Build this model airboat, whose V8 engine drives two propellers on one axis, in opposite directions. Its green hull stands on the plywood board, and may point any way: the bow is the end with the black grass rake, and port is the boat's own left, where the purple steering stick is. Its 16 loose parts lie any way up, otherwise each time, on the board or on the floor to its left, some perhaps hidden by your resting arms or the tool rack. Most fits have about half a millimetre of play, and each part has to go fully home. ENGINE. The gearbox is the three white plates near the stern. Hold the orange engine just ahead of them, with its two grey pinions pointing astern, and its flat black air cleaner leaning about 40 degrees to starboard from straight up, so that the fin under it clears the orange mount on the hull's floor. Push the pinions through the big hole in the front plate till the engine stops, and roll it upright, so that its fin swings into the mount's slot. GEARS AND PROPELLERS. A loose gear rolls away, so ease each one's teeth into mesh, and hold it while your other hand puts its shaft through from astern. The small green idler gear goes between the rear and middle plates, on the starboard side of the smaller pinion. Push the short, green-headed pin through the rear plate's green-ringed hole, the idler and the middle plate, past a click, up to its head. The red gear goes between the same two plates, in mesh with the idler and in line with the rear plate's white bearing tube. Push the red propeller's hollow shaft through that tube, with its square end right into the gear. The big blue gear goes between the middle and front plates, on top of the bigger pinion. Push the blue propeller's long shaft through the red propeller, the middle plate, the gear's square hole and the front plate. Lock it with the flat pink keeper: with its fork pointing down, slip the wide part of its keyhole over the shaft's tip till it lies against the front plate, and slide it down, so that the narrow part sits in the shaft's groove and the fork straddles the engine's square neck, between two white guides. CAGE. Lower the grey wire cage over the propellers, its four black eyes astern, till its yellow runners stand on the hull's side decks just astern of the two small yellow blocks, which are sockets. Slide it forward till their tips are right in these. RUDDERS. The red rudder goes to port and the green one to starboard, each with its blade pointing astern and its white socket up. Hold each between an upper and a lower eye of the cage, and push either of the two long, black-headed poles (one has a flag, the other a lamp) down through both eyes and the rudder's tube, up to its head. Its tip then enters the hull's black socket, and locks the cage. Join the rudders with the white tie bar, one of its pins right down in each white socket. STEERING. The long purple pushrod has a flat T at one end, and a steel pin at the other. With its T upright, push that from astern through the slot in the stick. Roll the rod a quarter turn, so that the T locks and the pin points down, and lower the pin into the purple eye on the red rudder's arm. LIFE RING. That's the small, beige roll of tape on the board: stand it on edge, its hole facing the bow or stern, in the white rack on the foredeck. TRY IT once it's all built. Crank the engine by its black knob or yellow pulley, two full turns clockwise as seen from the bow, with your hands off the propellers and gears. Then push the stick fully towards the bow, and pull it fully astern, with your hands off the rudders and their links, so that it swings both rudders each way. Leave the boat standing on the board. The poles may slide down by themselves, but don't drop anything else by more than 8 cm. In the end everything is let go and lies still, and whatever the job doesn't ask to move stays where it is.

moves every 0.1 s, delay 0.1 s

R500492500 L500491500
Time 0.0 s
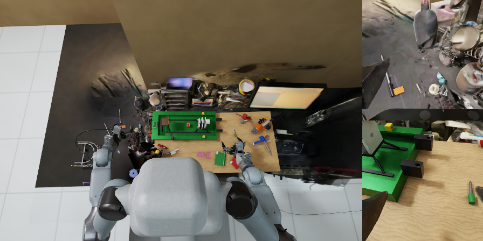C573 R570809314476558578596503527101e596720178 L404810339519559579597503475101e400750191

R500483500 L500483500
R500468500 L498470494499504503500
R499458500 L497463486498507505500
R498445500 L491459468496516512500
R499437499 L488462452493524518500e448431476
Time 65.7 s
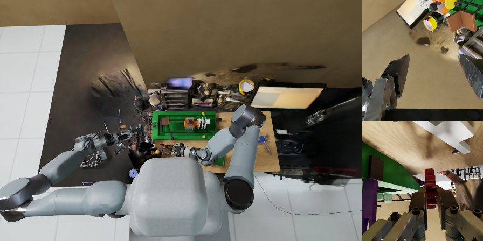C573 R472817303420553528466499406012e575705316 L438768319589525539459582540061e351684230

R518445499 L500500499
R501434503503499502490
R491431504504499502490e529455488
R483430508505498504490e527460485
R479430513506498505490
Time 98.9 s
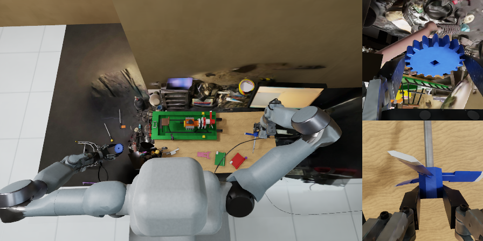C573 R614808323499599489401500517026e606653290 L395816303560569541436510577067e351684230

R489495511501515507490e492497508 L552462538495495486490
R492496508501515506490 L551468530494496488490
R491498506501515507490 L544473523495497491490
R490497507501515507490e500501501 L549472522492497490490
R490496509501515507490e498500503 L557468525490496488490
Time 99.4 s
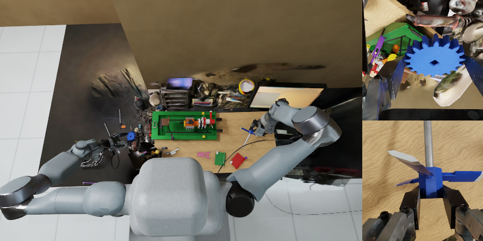C573 R607806327482598494411486544026e606654290 L418801317570560539434533567067e351685233

R491496507500515506490 L563467526489495488490
R491497506500516507490 L563469523486493488490
R490497506500515507490 L563470520485493487490e502514521
R490497507500515507490 L562472518485492488490e503517521
R488497507501515507490 L564477516482489486490
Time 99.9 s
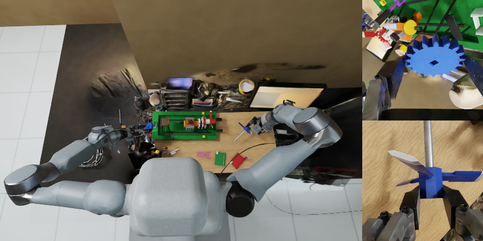C573 R600805330468595502430475567026e607654289 L449787328577554534436562545067e352689244

R489497507501515507490 L567478513479488485490
R487497506500515507490 L564484511477487486490
R487497506500515507490 L562487511476487486490
R487497506501515508490 L558493509475487487490
R488497505501515508490e515506482 L554497509474487488490e518529533
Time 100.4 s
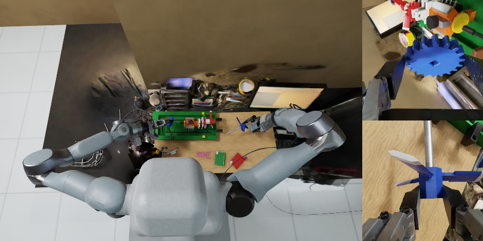C573 R594803334458590514456466583026e611655286 L482779334581548532450587496067e358699262

R488497505500514507490e516506480 L551501508472487489490e521532530
R486496508501514507490 L549503509471486489490
R486495509502512506490 L547504509470487489490
R488496505501511506490 L545505508469488489490
R490497505500510505490e512507483 L542506510469488490490
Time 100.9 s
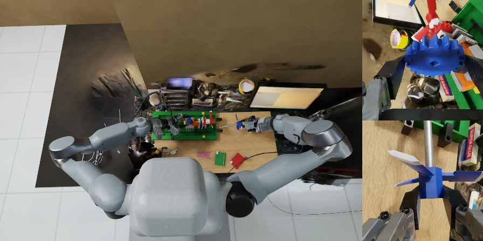C573 R588802337453584527483461591026e616658279 L509780336584548525475576439067e370714278

R492498504500509505490e513509481 L540506509469488491490e530532518
R490496506501507505490 L533505509473490492490e527529512
R492496505501506503490 L528503510477492492490
R494497504501505503490 L514510509486495496490
R495498503501504503490e507506488 L504516506495497499490
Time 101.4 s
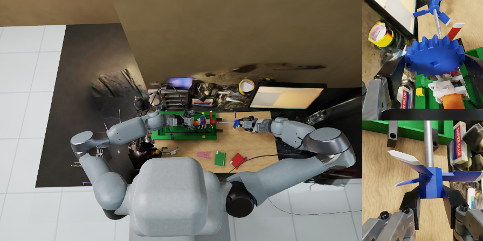C573 R584802339452581534499460592026e620660273 L527782338588545516497539408067e383726286

R497499502e506505490 L499512503
R497498502 L500504501
R498497503 L500499502
R499498502 L500499502
R500498502
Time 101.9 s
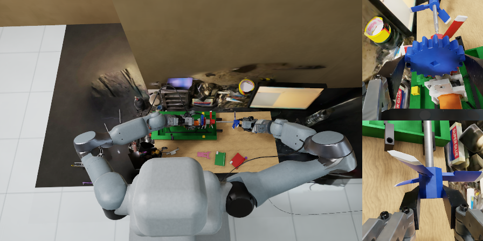C573 R583801339451579536502460592026e622662270 L528786338587546516499536407067e385728286

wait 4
L500502501
L499504502
L499503501
L500502500
L500501498
L500501498
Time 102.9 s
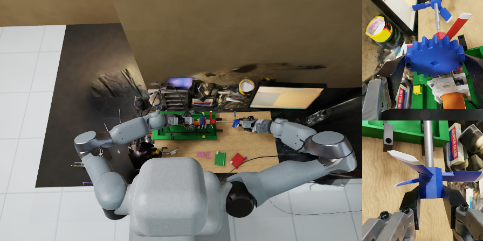C573 R583801339451579536502460592026e622662270 L528787340587545517499536407067e385728286

L500502498
L500502498
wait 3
L500503500
L500506500
L500506500
L500500500
L500500500
L501498501
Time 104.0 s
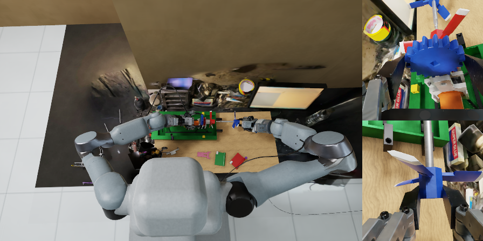C573 R583801339451579536502460592026e622662270 L528788339587546517499536407067e385729286

hold
hold
L500502502501501498490
L499505502
L499505501
L500505499
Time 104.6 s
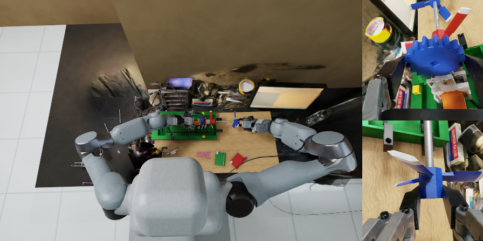C573 R583801339451579536502460592026e622662270 L528789340588544516499537407067e385729286

L501507499
L500506499
L500506500
L500507500
L500506500
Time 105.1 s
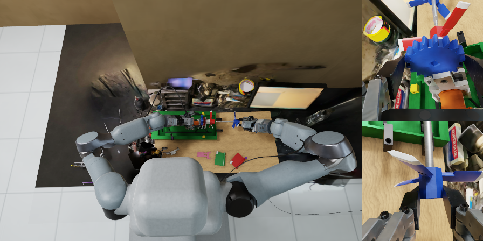C573 R583801339451579536502460592026e622662270 L528791340588544516499537407067e386730286

L500506500
L500506500
L500505499
L500506499
L500507500
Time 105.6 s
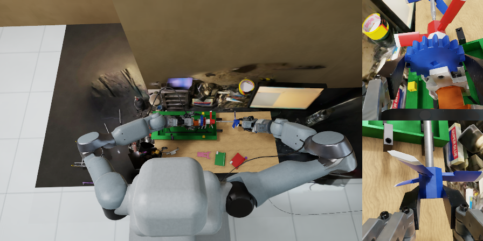C573 R583801339451579536502460592026e622662270 L528793340588544516499537407067e387731286

L500506500
L500506500
L500507500
L500506499
L500504500
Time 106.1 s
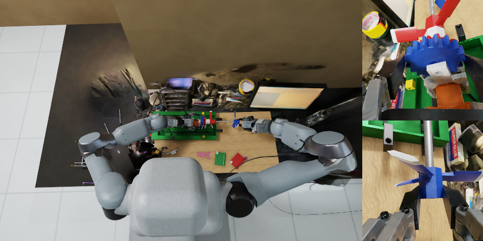C573 R583801339451579536502460592026e622662270 L528796340588544516499537407067e388732286

L500502500
L500503500
L500503499
L500503499
L500503499
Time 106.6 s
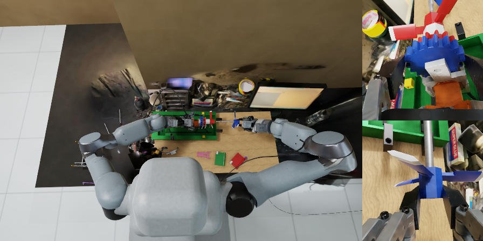C573 R583801339451579536502460592026e622662270 L528797340588544516499537407067e388732286

L500502500
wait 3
R498500500 L501501499
R496500500 L501501499
R495500500 L500501498
R494500500 L500501499
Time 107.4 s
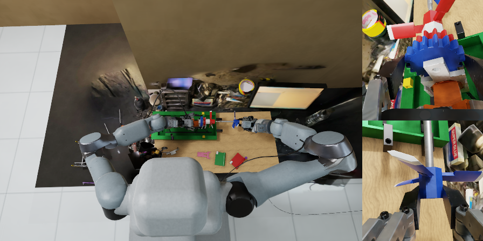C573 R583801339451579536502460592026e622662270 L528798340588544516499537407067e388733286

R496500499
R498501499e502503496
Re503503496
hold
hold
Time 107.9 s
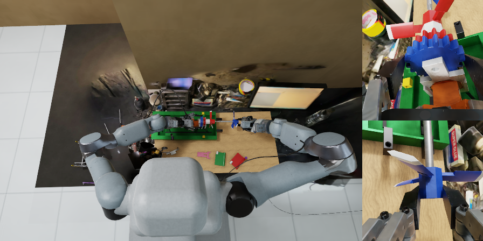C573 R582801339451579536502460591026e622662269 L528798339588544516499537407067e388733285

hold
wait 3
R499500498 L500500499500500499507
R499500498
R499499498
hold
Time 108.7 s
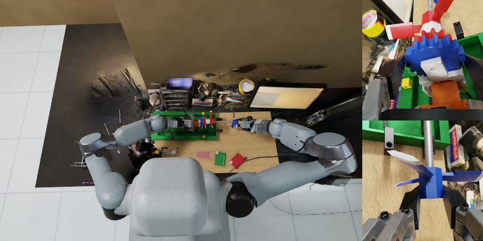C573 R582801339451579536502460592026e622662269 L528798339589543516499537407067e388733285

hold
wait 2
R497500500
R494500500
R493500500
R493500501
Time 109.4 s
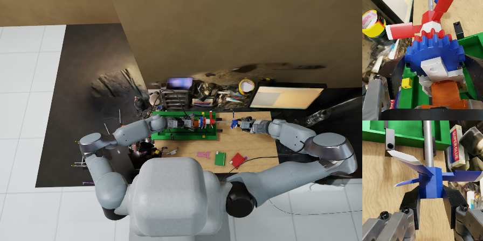C573 R581801338451579536502460592026e622662269 L528798339589543516499537407067e388733285

R492500501
R493499501
R492499501e502502497
R492499501e502503497
R492499500
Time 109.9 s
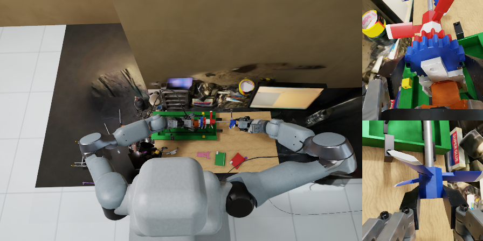C573 R578801339451579536502460592026e622662269 L528798339589543516499537407067e388733285

R493500500
R492500500
R493499501
R492499501
R492500501
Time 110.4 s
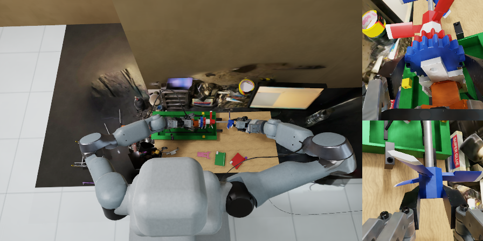C573 R574801339451579536502460592026e622663269 L528798339589543516499537407067e388733285

R493500500
R493499500
R492499501
R492499501
R492499500
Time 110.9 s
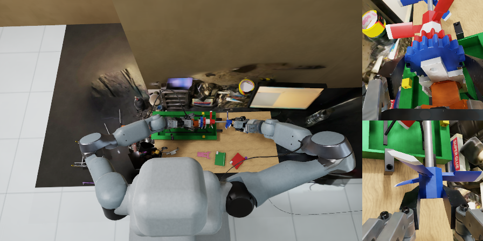C573 R571801339451579536502460592026e622663270 L528798339589543516499537407067e388733285

R492500500
R493500501
R493500501
R492499500
R492499500
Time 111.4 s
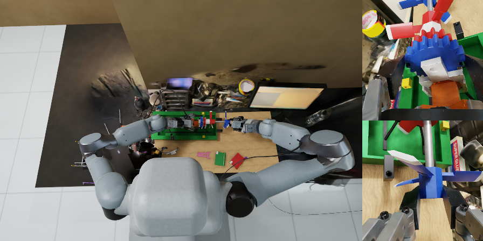C573 R568801339451579536502460592026e621663272 L528798339589543516499537407067e388733285

R492499500
R492500501
R493500501
R493499500
R492499500
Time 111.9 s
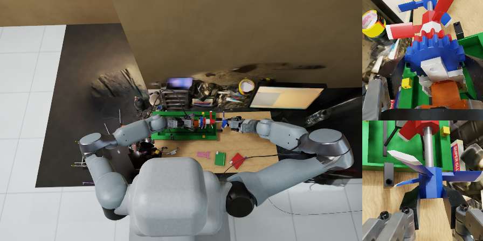C573 R565801339451579536502460592026e621662273 L528798339589543516499537407067e388733285

R492500500
R492500501
R492500500
R493499500
R493499500
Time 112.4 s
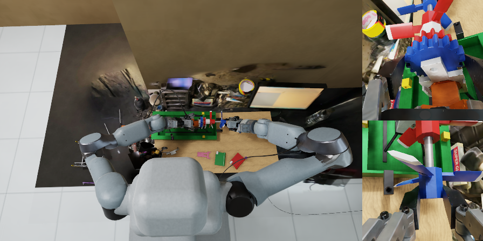C573 R562801339451579536502460592026e620662274 L528798339589543516499537407067e388733285

R492500501
R492500500
R492500500
R491499500
R491499500
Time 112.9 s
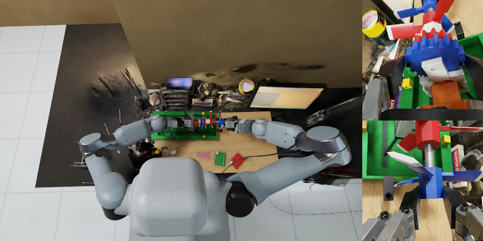C573 R559801339451580536502460592026e619662276 L528798339589543516499537407067e388733285

R492499500
R491499500
R491499500
R491499500
R491499500
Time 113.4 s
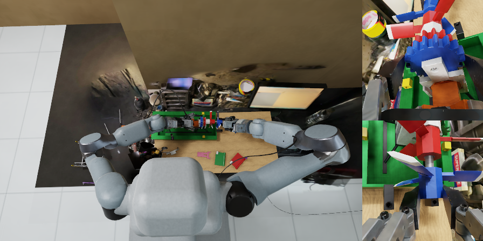C573 R556801339451580536502460592026e619662277 L528798339589543516499537407067e388733285

R492499500
R495499500
R496499500
R497499500
R497499500
R497499500
R497499500
R498499500
hold
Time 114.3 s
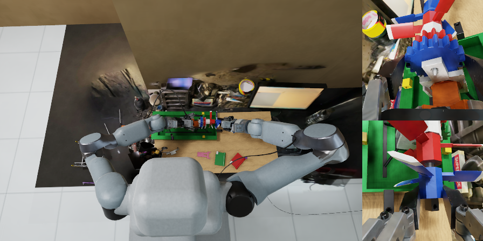C573 R554801339451580536502460592026e618662278 L528798339589543516499537407067e388733285

hold
hold
R498500500 L500500500500500500514
R496500500 L500500500500500500507
R497500500
R498501501
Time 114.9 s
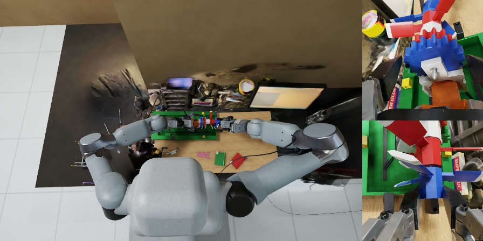C573 R553801339451579536502460592026e618662278 L528798339589543516499537407075e388733285

R499501501
R499500500
R498500500
R498500500
R498500500
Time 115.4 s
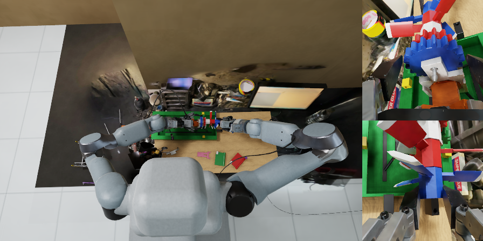C573 R553801339451579536502460592026e618663279 L528798339589543516499537407074e388733285

R498500500
R498500500
R498499500
R498499500
R498499500
R498499500
R498499500
R498499500500499500514
R498499500500499500508
R499500500500500500505
R502501500
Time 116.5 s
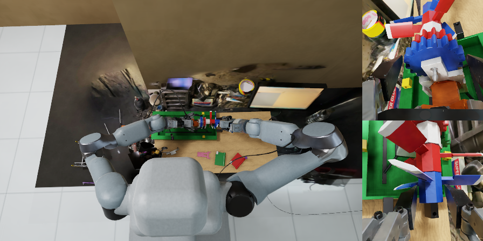C573 R551801339450579536502460592034e618662279 L528798339589543516499537407074e387733285

R502501500
R502501500
R504500499 L494495499
R506499498 L488490497
R506496498 L487478494
R505494497 L490467489500500501500
R504492496 L496473472496500508500
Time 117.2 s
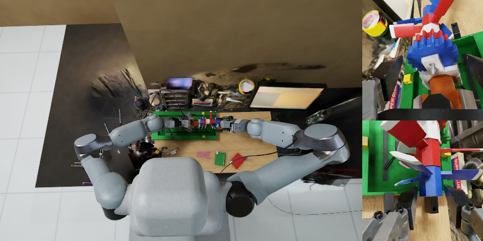C573 R553800339451579536502460592033e618662277 L523793337588544516499536407074e384730283

R505492495 L500483458492500514500
R507489495 L506492447490501517500e501496504
R510488494 L505499447489500519500e510502510
R513489495 L506507447489500518500
R515490496 L504514448489500518500
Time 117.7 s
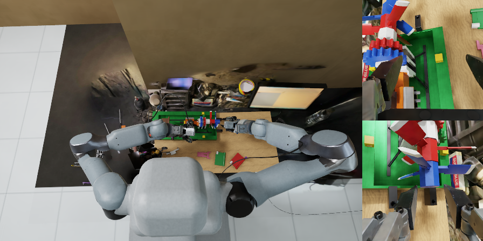C573 R557795336451579536502460592033e621659270 L522791316570571509493519402074e383725286

R516493498 L502532452491500515500
R516495499 L496547462495502514500
R515497500 L493555468496501511500e527493523
R513498500 L495552478498500507500e521506511
R510499500 L496540485498500504500
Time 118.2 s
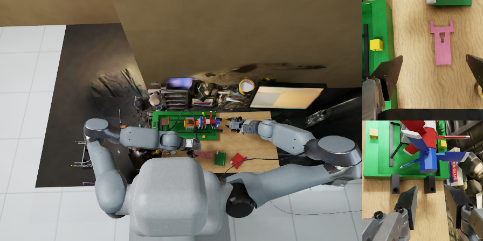C573 R564791335451579536502460592033e622656265 L523809295553585499491504400074e396719301

R508500500 L497529489499500503500
R505500500e503502495 L499514497
R503500500e502502495 L499505498e504496505
R502500501 L499501502e503493506
R502500501 L499501502
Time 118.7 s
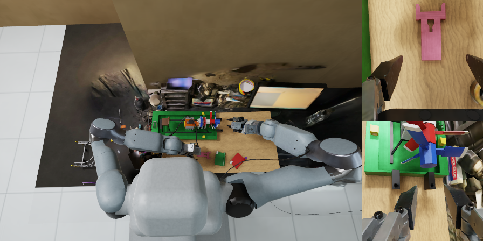C573 R566791335450579536502460592033e623656263 L522819291550587497491502400074e400722302

R502501500
R502501501
hold
hold
hold
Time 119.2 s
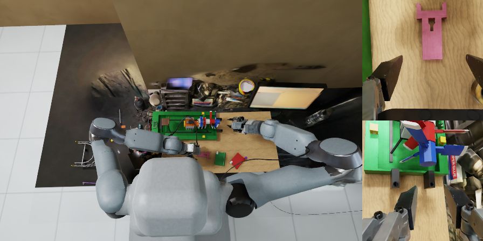C573 R566791335451579536502460592033e623656263 L522819291550587498491502400074e401721303

hold
L501505500498500499471
L502510500497500499471
L504516501498500500480e513495510
L509518499499500500495e519496512
L507516501
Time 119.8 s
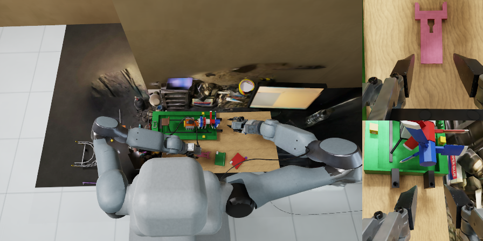C573 R566791335451579536502460592033e623656263 L524823291551586495491499400046e403721305

L505514501
L503508500
L500503499e504495504
Le503494504
hold
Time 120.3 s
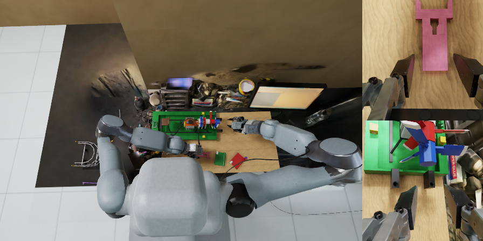C573 R566791335451579536502460592033e623656263 L526828291551586495491500400046e408721307

hold
L500501500
L500502500
hold
Le503495504
Le503495504
L498502500
L499501500
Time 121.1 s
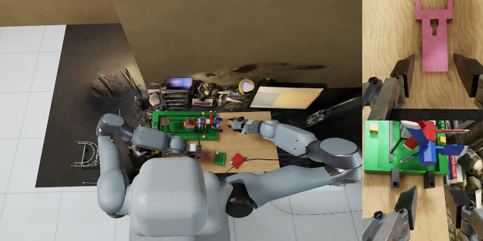C573 R566791335451579536502460592033e623656263 L526828291551586495491500400046e409719308

hold
hold
hold
L499501500500500500476
L499501500500500499476
L498501500500500500483
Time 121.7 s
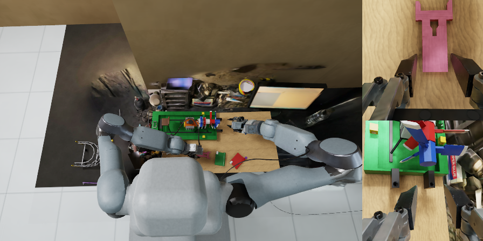C573 R566791335451579536502460592033e623656263 L526828291551586495491500400035e409719308

L498501501500500500493e502495503
L498501501500500500493e503495503
L498501501501500501493
L498501501
L499501500
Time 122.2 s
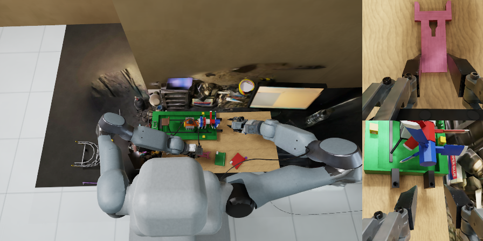C573 R566791335451579536502460592033e623656263 L526828291551586495491500400030e410718309

hold
L498501501
L499491501
L500481501
L504468505504505495490
L506460509508510491490
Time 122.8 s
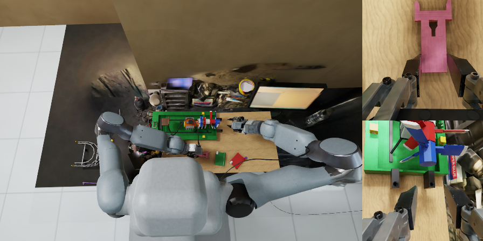C573 R566791335451579536502460592033e623656263 L525824291551586496489501401030e408715309

L501463517515516488490e488461508
L501467522521521485490e487461506
L495473525525523487490
L494474525526522488490
L494474524528521489490
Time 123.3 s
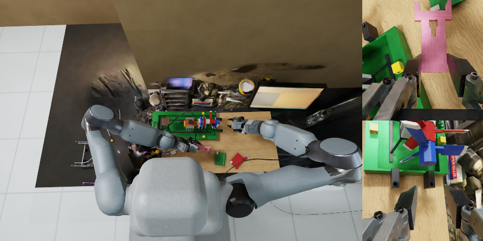C573 R566791335451579536502460592033e623656263 L525808302569572503462541417029e402699311

L493475524529521490490e485482495
L494476523530521492490e486486494
L495477527531519493490
L496475524532519494490
L495476522532519495490
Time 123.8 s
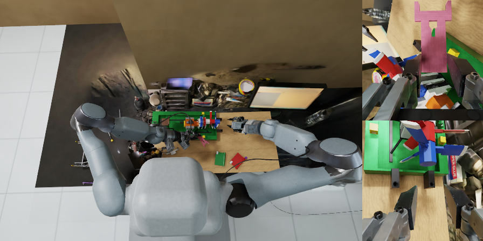C573 R566791335451579536502460592033e623656263 L522796316583555510449582472029e396690310

L496477518531519497490e496485498
L496478516531520498490e496487498
L497479515531521498490
L495482515532520500490
L494487514532520502490
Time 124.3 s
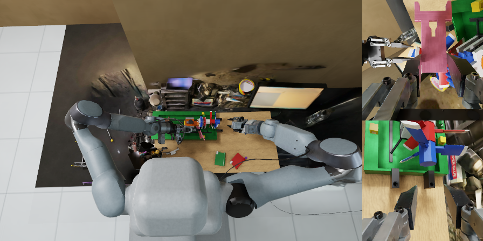C573 R566791335451579536502460592033e623656263 L520786324589544507457580542029e396682310

L494489513531521504490
L493493517531521505490e506483502
L493495519532520505490e505486501
L495495523530516504490
L497495521528515504490
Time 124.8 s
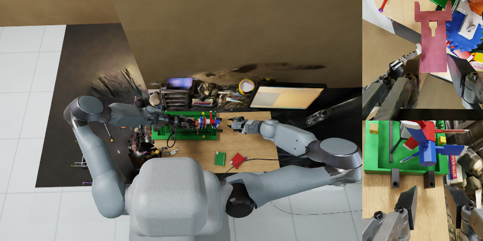C573 R566791335451579536502460592033e623656263 L517782332588548500480537591029e400673312

L498496519524514503490
L498497518520512503490e504495501
L499502514514507502490e498504500
L501504510508503500490
L501504502503502500490
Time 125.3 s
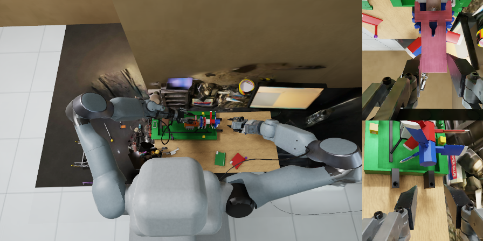C573 R566791335451579536502460592033e623656263 L516781341586551500499501600029e404670313

L501501502
hold
hold
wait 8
L500505499
L500509499
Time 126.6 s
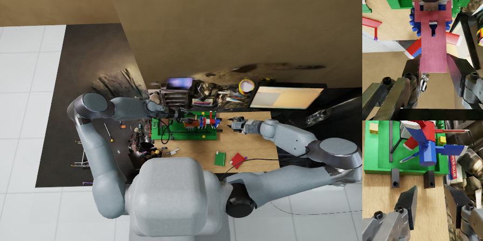C573 R566791335451579536502460592033e623656263 L516782341586551500501499600029e405671313

L500512500
L500513501e495515500
L500513500500499501490e493516499
L501511501
L501505501
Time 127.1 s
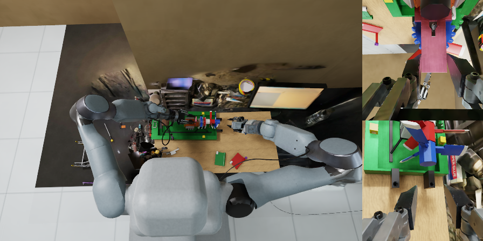C573 R566791335451579536502460592033e623656263 L517788340586552500501499600029e404676314

L500503502
hold
hold
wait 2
L503500500
L506500501
